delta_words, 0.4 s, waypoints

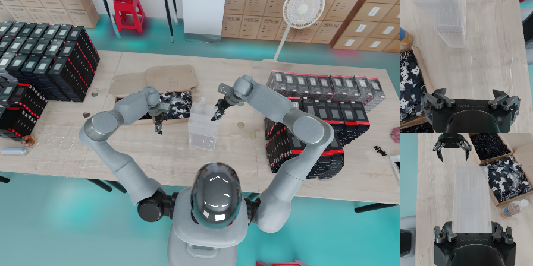R 83 987 639, -41 90 10, 23 0 97, 74. L -206 1137 638, 13 99 -2, -22 1 -98, 102. Camera 1395, 1 88 47, 100 -1 0

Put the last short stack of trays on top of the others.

R left 6 down 12 near 5 tipaway 0 close 40 L close 1
